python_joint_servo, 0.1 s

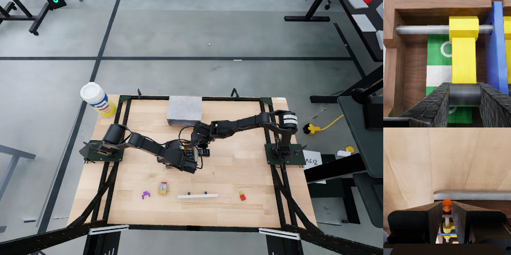R joints -7 114 69 -16 -4 -10, 49 -10 30, -2 48 -88, -100 -6 -1, 12. L joints -13 122 82 -60 -28 -110, -7 105 27, 47 4 -88, 6 -100 -1, 20. Camera -243 14 920, 40 1 -92, 2 -100 0
right.servo_j([-0.127, 1.990, 1.196, -0.281, -0.068, -0.181])
right.gripper.move(0.012)
left.servo_j([-0.219, 2.126, 1.429, -1.042, -0.487, -1.922])
left.gripper.move(0.020)

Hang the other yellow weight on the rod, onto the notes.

right.servo_j([-0.127, 1.982, 1.182, -0.259, -0.072, -0.177])
right.gripper.move(0.000)
left.servo_j([-0.218, 2.115, 1.418, -1.039, -0.479, -1.921])
left.gripper.move(0.032)
